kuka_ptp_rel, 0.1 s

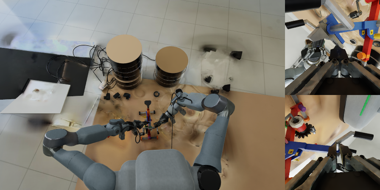R joints -148 -66 55 75 -81 -1 66, 333 -60 286, -51 69 -52, -72 -1 69, 9. L joints -10 -33 91 -109 80 1 -9, 364 -6 299, 22 -84 -50, 59 53 -61, 0. Camera 66 52 1517, 40 -2 -92, -5 -100 0

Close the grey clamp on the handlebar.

R: GRIP(0.0)
L: PTP_REL {A1 0.00, A2 -0.03, A3 0.01, A4 -0.05, A5 0.00, A6 0.00, A7 0.05}
